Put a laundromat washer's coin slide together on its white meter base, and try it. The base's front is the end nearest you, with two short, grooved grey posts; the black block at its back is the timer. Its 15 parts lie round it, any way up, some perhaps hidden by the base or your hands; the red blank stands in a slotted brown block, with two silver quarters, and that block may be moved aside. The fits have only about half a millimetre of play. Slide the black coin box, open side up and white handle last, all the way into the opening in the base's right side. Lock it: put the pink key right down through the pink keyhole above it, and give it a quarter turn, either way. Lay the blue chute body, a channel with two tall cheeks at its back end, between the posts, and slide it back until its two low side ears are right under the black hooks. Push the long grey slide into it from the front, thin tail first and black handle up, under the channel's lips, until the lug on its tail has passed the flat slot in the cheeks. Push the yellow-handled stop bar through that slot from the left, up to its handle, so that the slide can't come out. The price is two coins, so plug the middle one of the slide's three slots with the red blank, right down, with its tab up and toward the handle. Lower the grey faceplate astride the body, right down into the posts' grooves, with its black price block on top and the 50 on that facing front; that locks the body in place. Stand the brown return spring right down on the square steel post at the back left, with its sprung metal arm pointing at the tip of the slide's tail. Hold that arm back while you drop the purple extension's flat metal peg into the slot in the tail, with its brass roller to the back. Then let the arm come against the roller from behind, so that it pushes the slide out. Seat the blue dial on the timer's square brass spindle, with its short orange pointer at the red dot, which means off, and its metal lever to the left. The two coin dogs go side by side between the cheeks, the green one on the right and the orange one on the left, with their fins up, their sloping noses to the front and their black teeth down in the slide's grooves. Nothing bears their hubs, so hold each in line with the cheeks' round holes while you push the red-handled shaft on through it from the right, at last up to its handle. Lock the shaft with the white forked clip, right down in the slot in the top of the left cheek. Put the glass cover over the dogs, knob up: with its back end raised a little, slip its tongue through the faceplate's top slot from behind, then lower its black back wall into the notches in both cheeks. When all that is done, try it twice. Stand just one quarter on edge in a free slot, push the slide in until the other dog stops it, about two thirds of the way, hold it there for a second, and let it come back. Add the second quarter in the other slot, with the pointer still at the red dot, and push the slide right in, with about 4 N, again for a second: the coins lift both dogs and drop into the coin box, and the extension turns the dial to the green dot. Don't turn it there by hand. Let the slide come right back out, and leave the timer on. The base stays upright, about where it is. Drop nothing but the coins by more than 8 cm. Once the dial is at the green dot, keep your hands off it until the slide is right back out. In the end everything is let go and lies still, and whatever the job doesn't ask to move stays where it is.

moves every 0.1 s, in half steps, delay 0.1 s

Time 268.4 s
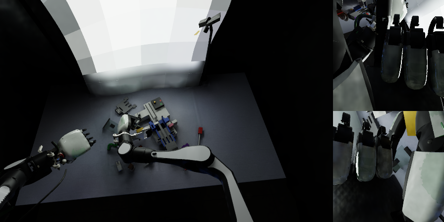C563 R461726332501600496548496412016 L405694298516598490571495570052

R502500500502500500519
R502500500500500500511
R483504485496498506508
R466506473493494507506
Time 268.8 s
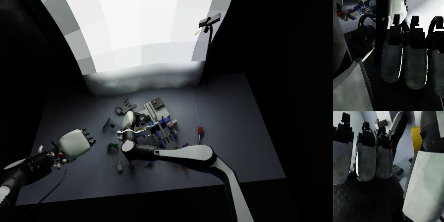C563 R468726336505600500544498410023 L405694298516598490571495570052

R468506473496494506505
R476504480496494504505
R489502491
R496500496
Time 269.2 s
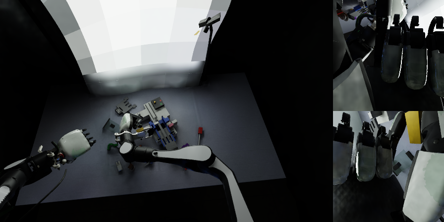C563 R463727333502600497547497412025 L405694298516598490571495570052

R496498498
R489492493
R483484491
R473468488
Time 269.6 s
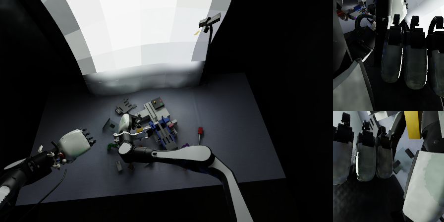C563 R461725332502600497547497412025 L405694298516598490571495570052

R467456487
R475468492
R486486497
hold
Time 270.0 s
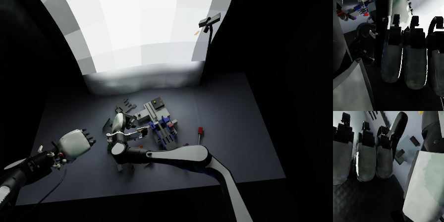C563 R456719330501600498548498412025 L405694298516598490571495570052

R506504500
R506502500
R504502500
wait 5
R502490500502502500500
R504480500
R498456496508506503496
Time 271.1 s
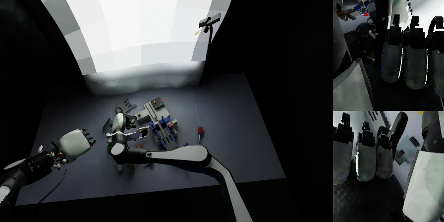C563 R458719330502600498546497411025 L405694298516598490571495570052

R491434493512508505500
R483448485519514508486
R482472478525520510487
R482524472522518506487
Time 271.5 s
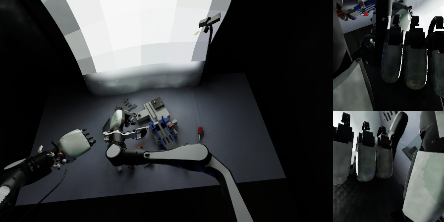C563 R457708329497599511536512407016 L405694298516598490571495570052

R482560470516514505493
R490564475510510503500
R494554481506506499500
R493544489
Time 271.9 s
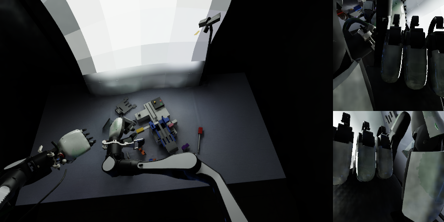C563 R455718326495598519529519406007 L405694298516598490571495570052

R493534493504502500500
R495528494
R495524494502500500500
R494522496
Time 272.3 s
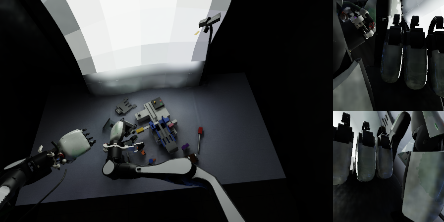C563 R455724325496598521526522406007 L405694298516598490571495570052

R494518496502500500500
R496516498
R494516496502500502500
R494516498
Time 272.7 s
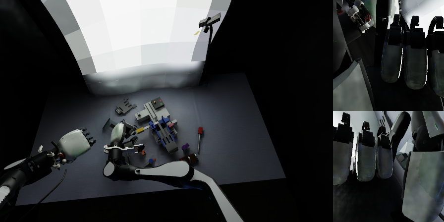C563 R455727325496597523526523406007 L405694298516598490571495570052

R496510498
R496504498
R496500498
R496498498
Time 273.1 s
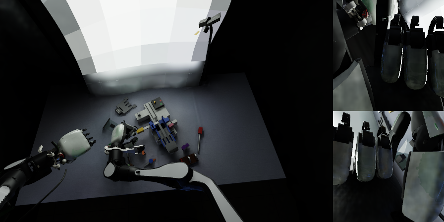C563 R454729324495597523526523406007 L405694298516598490571495570052

R496498498
R496500498
hold
R500500502
R504500502
R511498507
R517498509
R515498509
R515498509
R515500509
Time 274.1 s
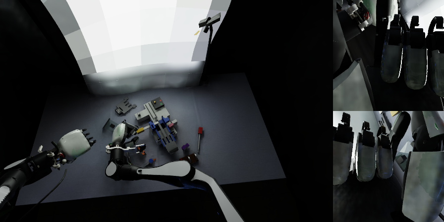C563 R456729325494597523526523406007 L405694298516598490571495570052

R515500509
R519500512
R525500512
R523500512
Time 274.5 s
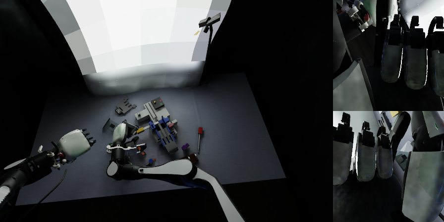C563 R456728325493597522527523407007 L405694298516598490571495570052

R519500512
R517500509
R517500509502504496500
R517500507502504496500
R517500507
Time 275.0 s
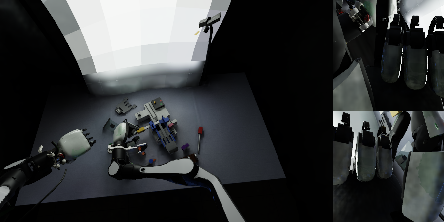C563 R457729326493597522528523407007 L405694298516598490571495570052

R515500507
R513500507
R513500507
R511500507
R510500505
R510500505
R508500505
R508500505
R508500503
R506500502
R506500502
R504500502
R504500502
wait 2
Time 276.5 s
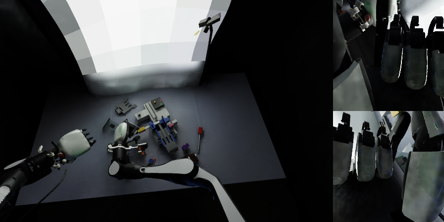C563 R458729326494597523527524407007 L405694298516598490571495570052

R494496500
R486494497
R484494495
R482494495
R490498497
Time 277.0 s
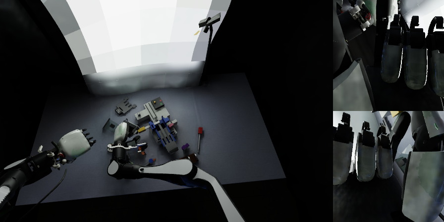C563 R459728327497597523525523406007 L405694298516598490571495570052

R494502498
R473506486495488508500
R465506481495486508500
R469504483495488508500
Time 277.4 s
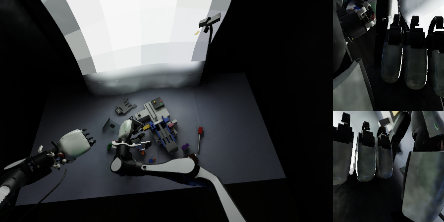C563 R464728330499597525522525406007 L405694298516598490571495570052

R469504483495488508500
R473504486496488506500
R477506488496490506500
R479504490496490506500
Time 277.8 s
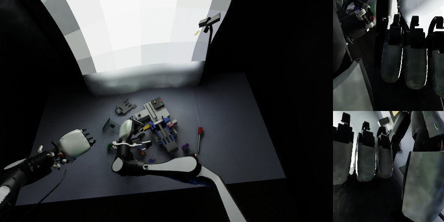C563 R464728330497597525523525406007 L405694298516598490571495570052

R477504488498492506500
R477504488498492504500
R477504488498492504500
R477504488498492504500
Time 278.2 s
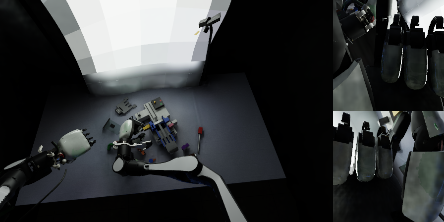C563 R464728330497597525524525406007 L405694298516598490571495570052

R477504488496494504500
R479504488496494504500
R479504490498494504500
R481500492500494504500
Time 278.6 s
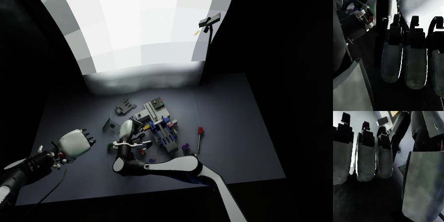C563 R464728329497597524524524406007 L405694298516598490571495570052

R483500491
R485500493
R488498495
R492498497
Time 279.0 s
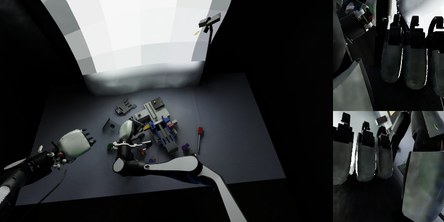C563 R463729329496597524525524406007 L405694298516598490571495570052

R494500498
hold
hold
hold
